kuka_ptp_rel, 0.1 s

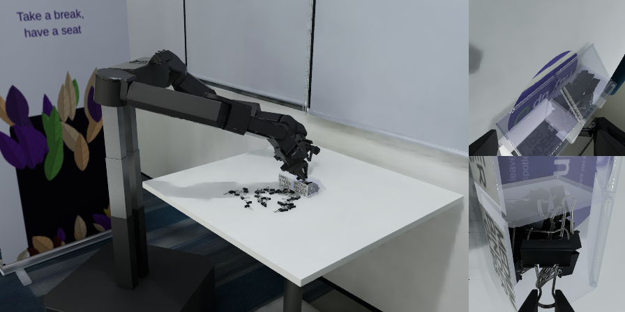R joints -79 -7 115 -33 5 33 -15, 638 74 74, 37 39 -84, 44 72 53, 10. L joints 45 -29 -29 49 113 35 -58, 598 263 58, 40 -72 -56, 62 -24 75, 60. Camera 987 -1670 802, -32 88 -34, 94 34 0

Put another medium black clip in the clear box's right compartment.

R: PTP_REL {A1 0.36, A2 -0.01, A3 -1.53, A4 0.22, A5 0.83, A6 0.70, A7 -0.51}
R: GRIP(25.0)
L: GRIP(60.5)
